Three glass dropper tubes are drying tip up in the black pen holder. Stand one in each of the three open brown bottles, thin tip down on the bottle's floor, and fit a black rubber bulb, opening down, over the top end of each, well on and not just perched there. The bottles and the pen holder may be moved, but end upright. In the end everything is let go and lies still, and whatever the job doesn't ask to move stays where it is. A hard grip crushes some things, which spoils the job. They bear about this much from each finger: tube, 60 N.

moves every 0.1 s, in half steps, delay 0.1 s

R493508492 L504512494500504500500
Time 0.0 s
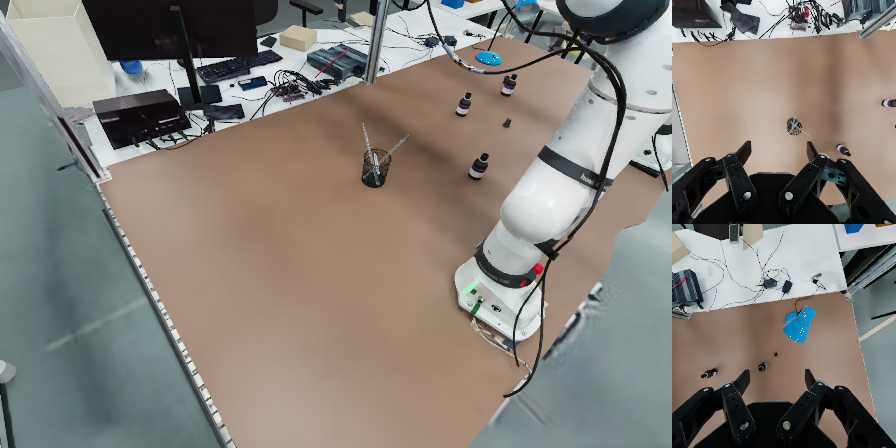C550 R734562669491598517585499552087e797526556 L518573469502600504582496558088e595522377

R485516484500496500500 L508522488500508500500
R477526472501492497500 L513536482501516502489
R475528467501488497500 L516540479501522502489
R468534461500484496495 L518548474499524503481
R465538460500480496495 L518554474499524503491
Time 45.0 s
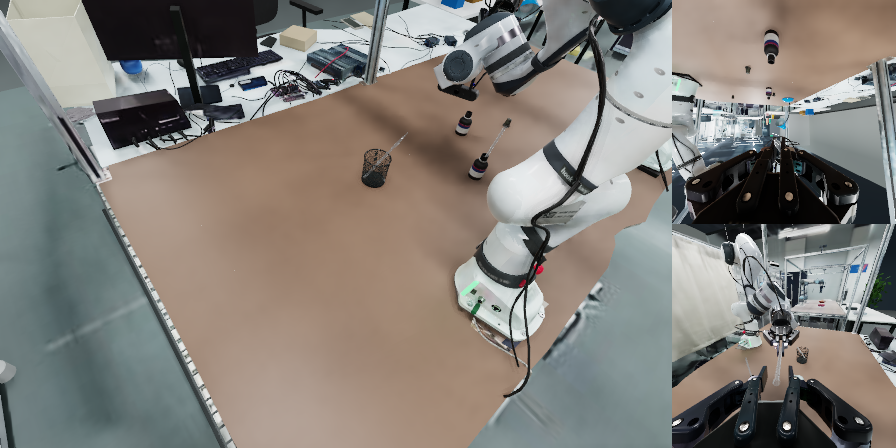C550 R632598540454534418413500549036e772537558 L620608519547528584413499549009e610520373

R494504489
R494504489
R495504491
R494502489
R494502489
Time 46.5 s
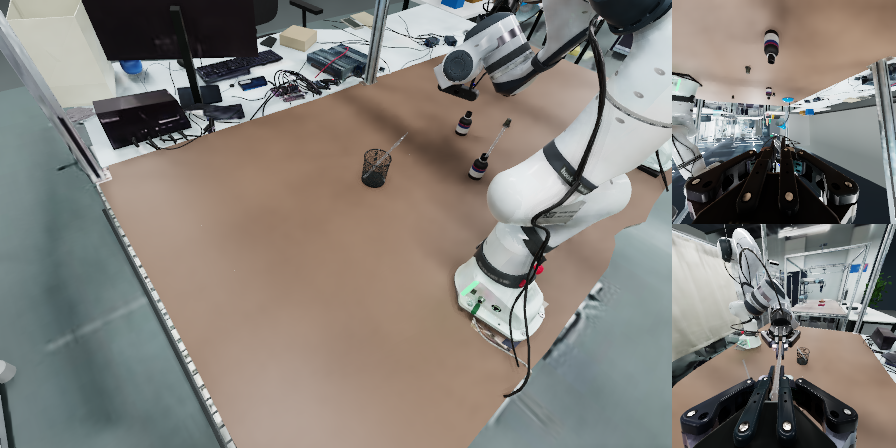C550 R630600536453534418413500550010e770538558 L620608519547528584413499549009e610520373

R500500500500500500490
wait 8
L502500499499498498520
L502500499499498498520
L500500500500500500520
L500498500502500499510
hold
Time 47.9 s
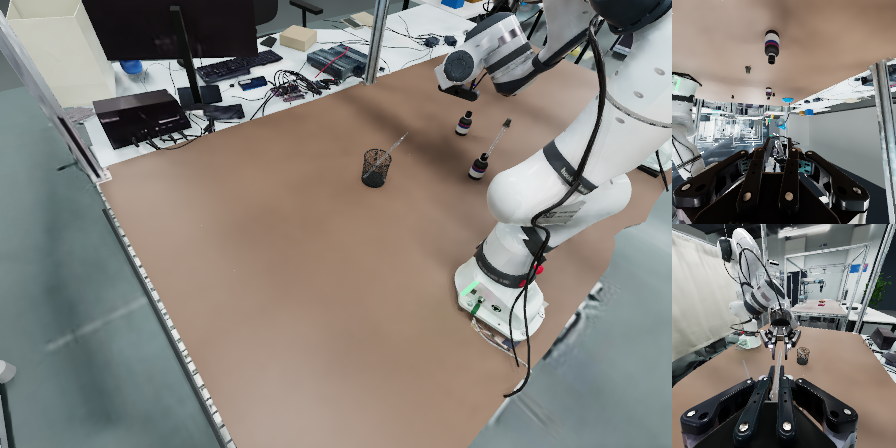C550 R630600536453534418413500550010e770538558 L620608519547528584413500549028e610520373

hold
hold
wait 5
R506494511 L494504489
R512490521 L487510477
R525484538 L479514461
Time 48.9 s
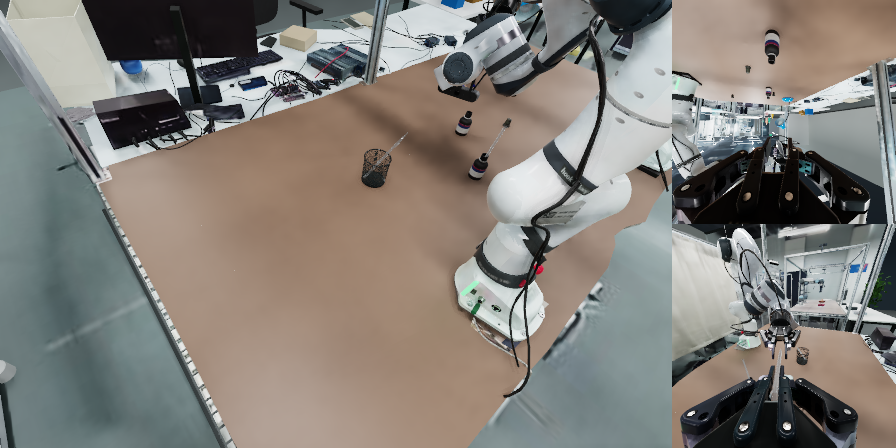C550 R630600537453534418413500550010e771538558 L619609518547527584413500549029e610520372

R533484543 L474516454
R544490548500500496490 L470516454499502503500
R548498548501502491490 L466516455
R553502549504506481490 L464514460493504511500
R554504546506508476490 L466516461488504519500
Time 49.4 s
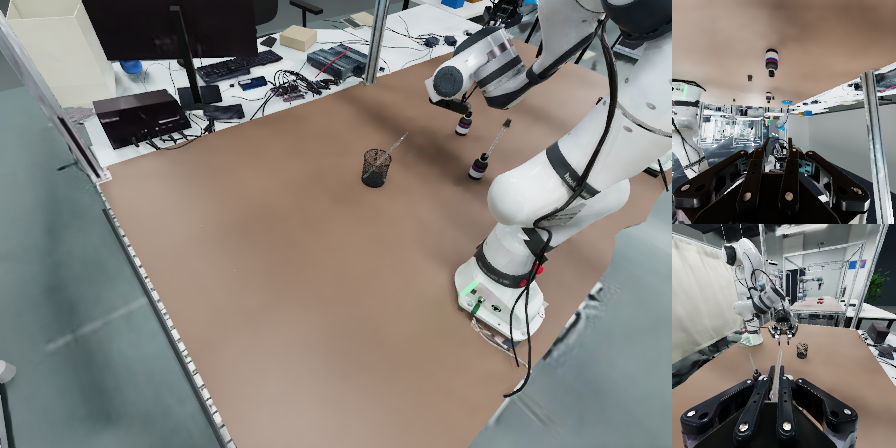C550 R640598550454536419414504551010e776535559 L612613507547529584413498549029e609519366

R554504542506510470490 L464512467482506526500
R555506543506512466490 L468512465481508529500
R556510545507514467490 L464516467481510529500
R556508545507516467490 L464514467481508529500
R557508543507516467490 L464516467478510527500
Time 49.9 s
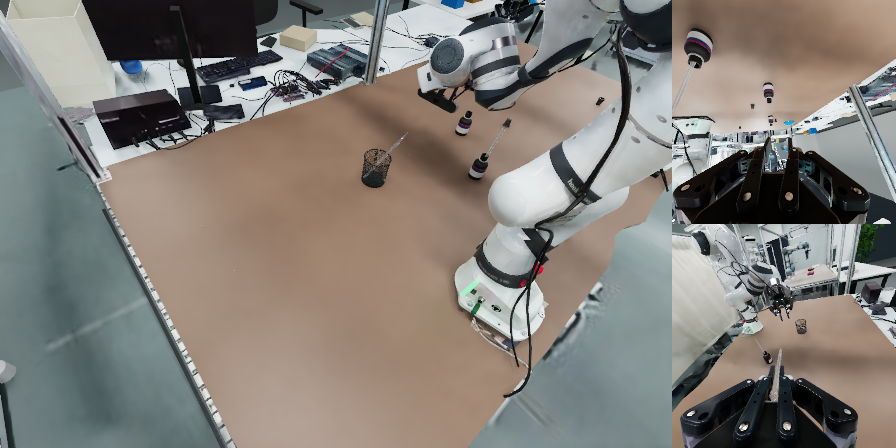C550 R652599561457552426423522560010e782531555 L603617499543549576418486555029e611519360

R555508543510516469490 L464512467480510527500
R553506544510518469490 L463514469480512527500
R555508543508520469490 L463514469480512527500
R556508545508520471490 L463512471479512525504
R556510545508522471490 L461510470479512525500
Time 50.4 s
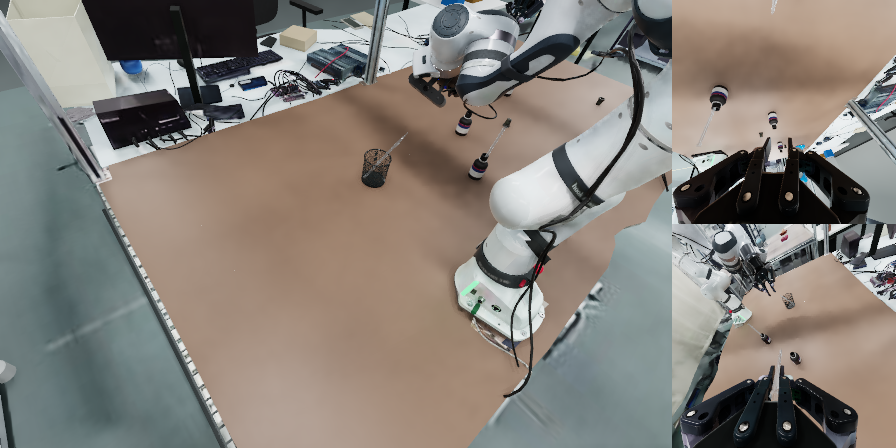C550 R667602574464570439445537575010e788526550 L593621491534572560430477568029e612519357

R555508543511522472490 L463512471479512523500
R554506542511522472490 L464510473479512523500
R556506545512524474490 L464508473480512520500
R554508546512524474490 L463510471480512520500
R554508546512526476490 L464510473480514520500
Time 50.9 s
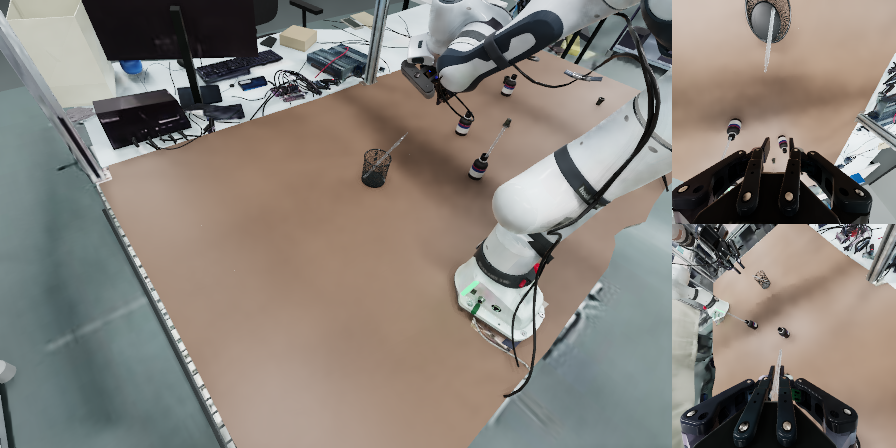C550 R680604587472584453473540588010e793524546 L584625483524587542444477580033e614519357

R553508544512526476490 L465510475480514520500
R556508545513528478490 L464510477479514519500
R556508545514528480490 L464510477479514517500
R554508546514528482490 L466510479479514517500
R555508543514528480490 L466510479480512516500
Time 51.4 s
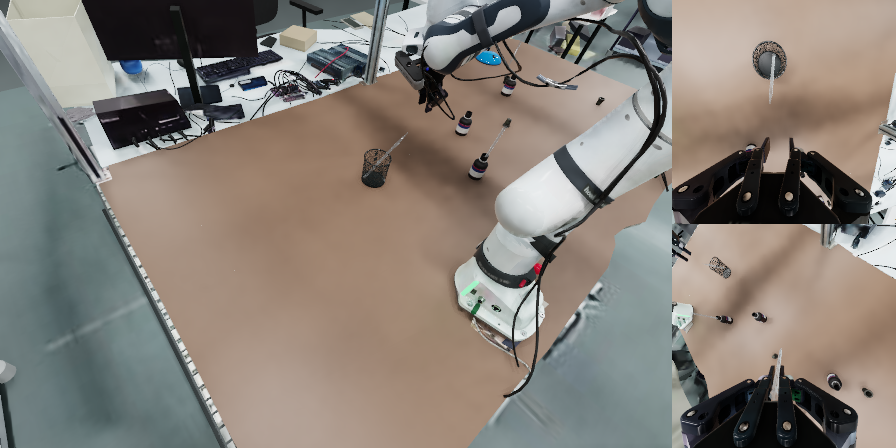C550 R694606599480593470504531595010e797522543 L576628476513596523460484590033e614519360

R553508544516528481490 L466512479480512516500
R554508546517528483490 L466512479480512514500
R556508545518530485490 L470514483482512513500
R556508545516530485490 L473514485485510510500
R553510544516528485490 L481518488488508509500
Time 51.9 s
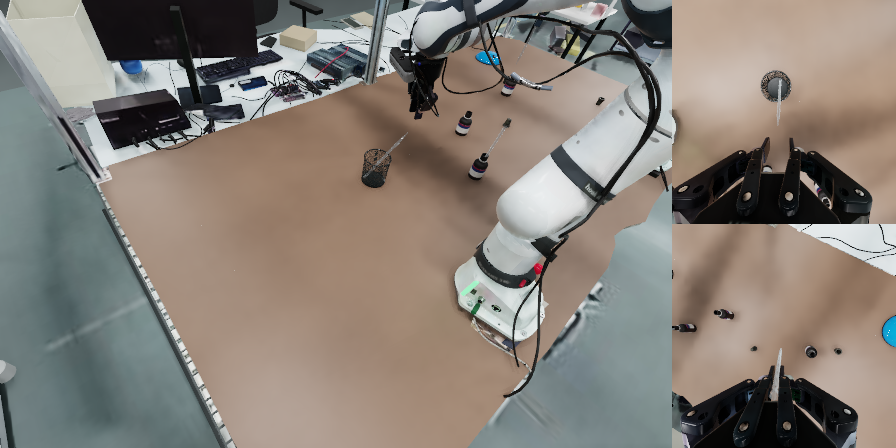C550 R708609612490599488533514593010e801521539 L569631470503600505473496596033e611519365

R553512544518528487490 L485516493491504505500
R550516543517526489490 L491516499
R544516532512520493490 L492514501
R529512521507512497490 L494508502
R518518514506508498490 L497508503
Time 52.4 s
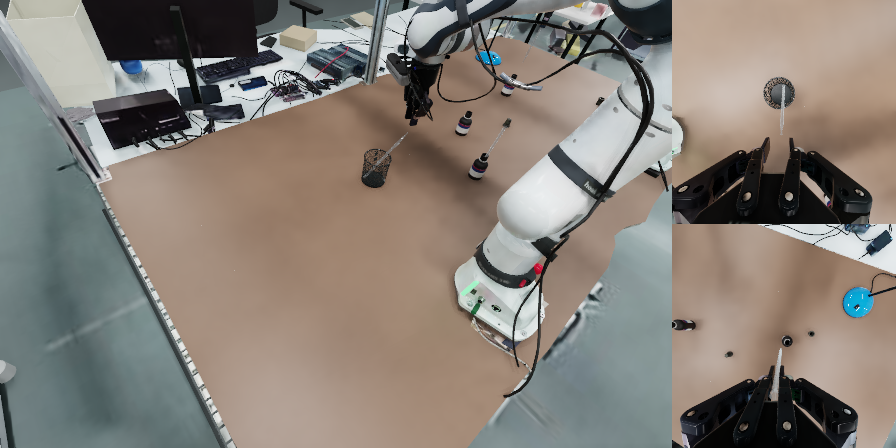C550 R720612623499600502553499585010e803520537 L566636468501600500475500597033e609519368

R514522510504506499490 L497506503
R514524508 L497508503
R507518506 L496506501
R503516501 L496506501
R502516499 L497504503
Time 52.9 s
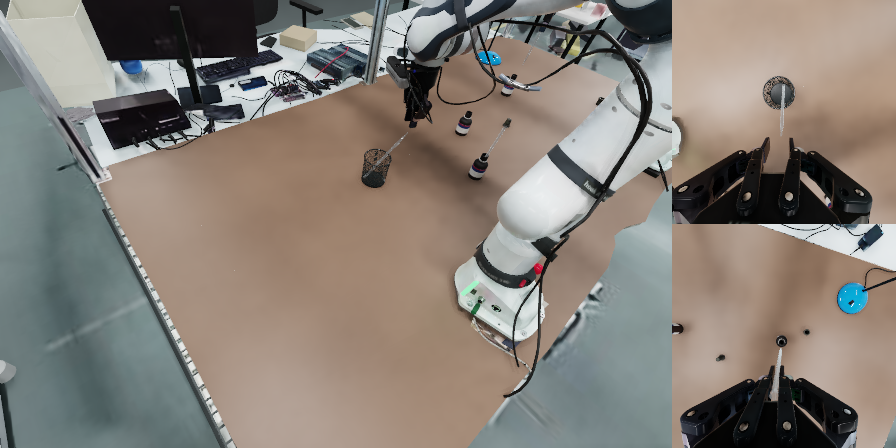C550 R722617625500600505556496583010e803520537 L567637468501600500475500597033e609519368

R502512499 L495504504
R502510499 L495504504
R502512499 L497504503
R502514499 L496502501
R500508500 L496502501
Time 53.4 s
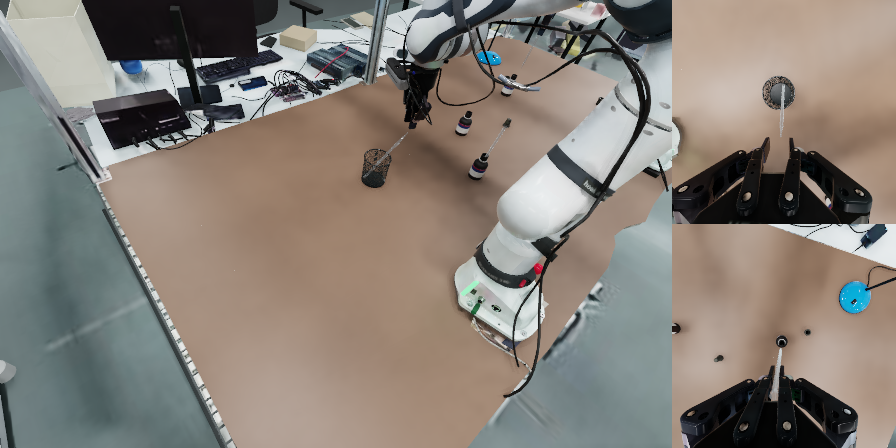C550 R722620625500600505556496583010e803520538 L566638468501600500476500597033e609519369

L496500501
L496500501
L497500503
hold
hold
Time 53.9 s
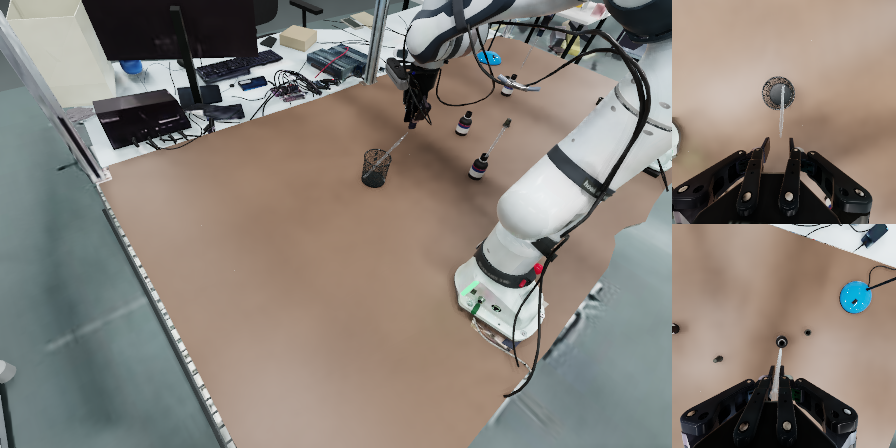C550 R722621625500600505556496583010e802520538 L566638468501600500475500597033e609519369

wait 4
R499504503502502499490 L496504500
R495510504 L490508497
R493512505 L490508497
R493514505 L492508497
R494512507 L492508497
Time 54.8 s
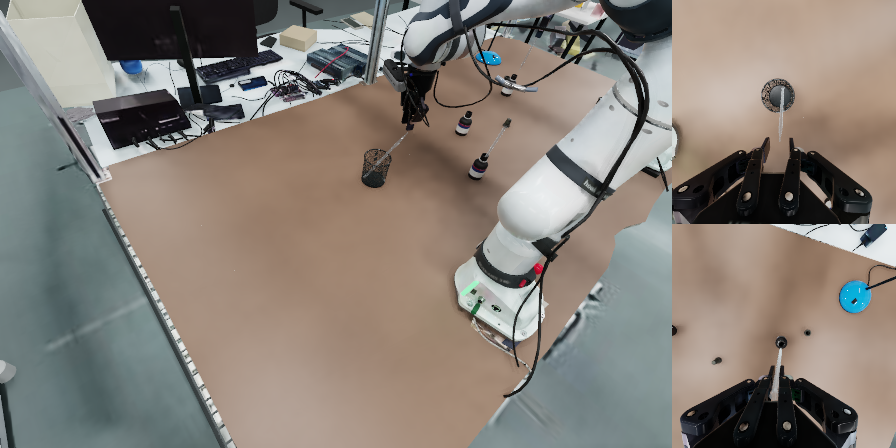C550 R722623625500600505556495582010e802521539 L565640468500600500475500597033e608519370

R494510507 L492510497
R494512507 L493510498
R493512505 L493510498
R493512505 L492508497
R495512504 L492510497
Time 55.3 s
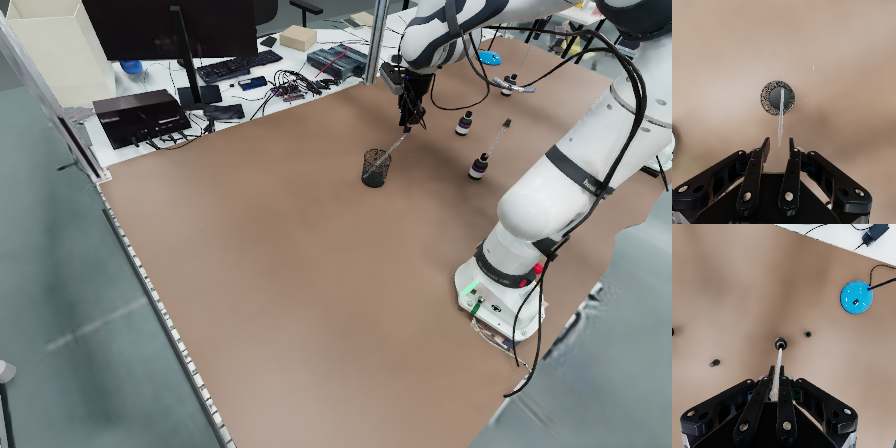C550 R721625626500600505556495582010e801521541 L563642468500600500475500597033e607520371

R497514503 L492510497
R497512503 L495510498
R499514503 L492510497
R498514501 L495510498
R498514501 L494510496
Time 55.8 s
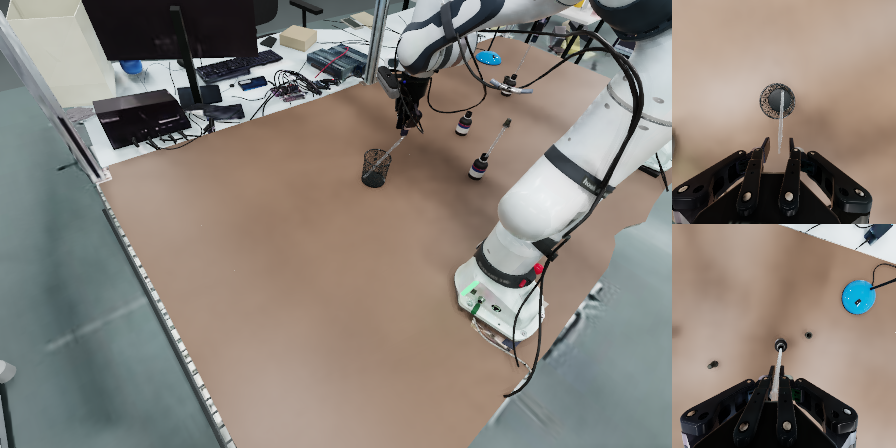C550 R720628627500600505556495582010e800521542 L561644467500600500475500597033e606520372

R499516503 L495512498
R499516503 L493512498
R499514503 L495510498
R499512503 L495510498
R499514503 L495512498
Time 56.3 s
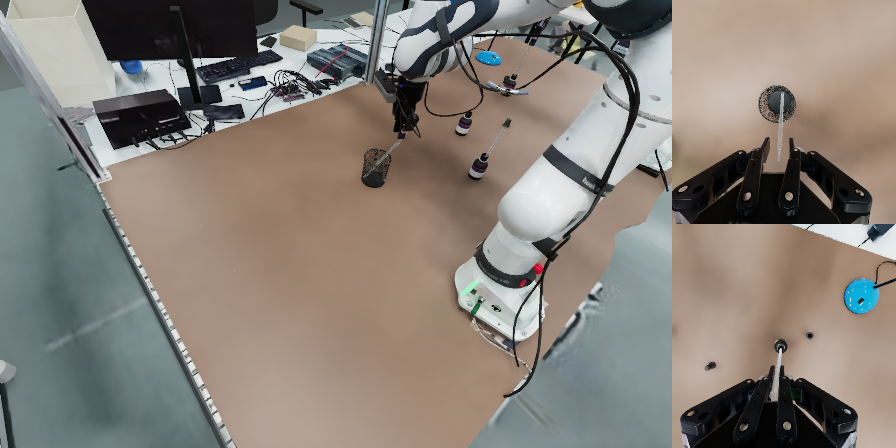C550 R720631627500600505556495582010e799522543 L560647467500600500475500597033e604520374

R499514503 L495512498
R499516503 L497512497
R499514503 L497510499
R501514502 L497510499
R499514503 L497514499
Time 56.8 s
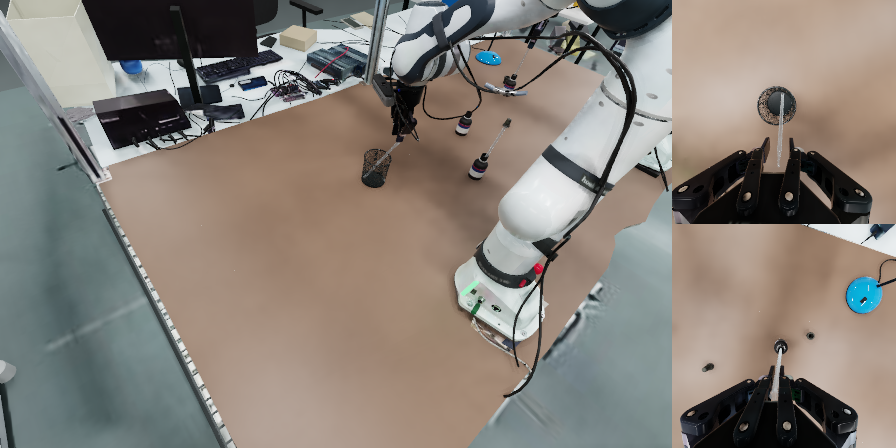C550 R720634627500600505556495582010e798522544 L559650467500600500475500597033e603521375

R499514503 L497514497
R499514503 L499512496
R501514502 L497510499
R500514500 L499512498
R500514500 L499512498
